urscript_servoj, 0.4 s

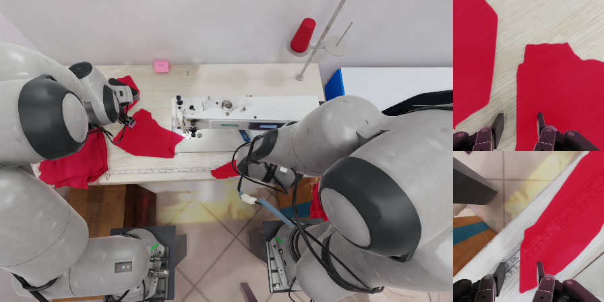R joints 35 9 -9 -168 46 178 -157, 298 -210 14, 2 2 -100, 70 72 3, 43. L joints 1 24 8 -137 -9 160 47, 490 365 13, 1 0 -100, -52 -85 0, 45. Camera 67 8 919, 30 -6 -95, -5 -100 5
servoj([0.6043, 0.1533, -0.1654, -2.9398, 0.8032, 3.1072, -2.7404]) # right
rq_move(131) # right
servoj([0.0107, 0.4215, 0.1343, -2.3831, -0.1614, 2.7985, 0.8225]) # left
rq_move(127) # left

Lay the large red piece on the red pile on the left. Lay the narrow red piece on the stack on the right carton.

servoj([0.5850, 0.1747, -0.1325, -2.9301, 0.8338, 3.1072, -2.7587]) # right
rq_move(253) # right
servoj([0.0121, 0.4209, 0.1328, -2.3863, -0.1619, 2.8027, 0.8234]) # left
rq_move(254) # left
